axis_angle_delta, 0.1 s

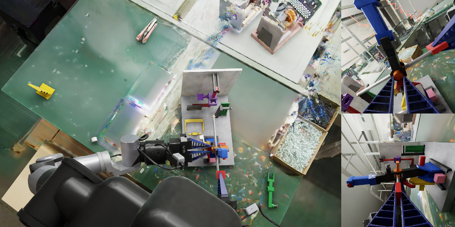R 260 -93 154, 82 57 2, 1 1 -100, 10. L 319 -11 154, 56 -83 0, -69 -47 -55, 20. Camera 118 25 1130, 24 15 -96, 53 -85 0

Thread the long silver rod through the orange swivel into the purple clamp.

right position: 0.7 0.4 0.0; rotation: -0.53 -0.69 -0.49 0.2; gripper: 0.0
left rotation: -0.69 -0.18 -0.70 0.1; gripper: 1.3
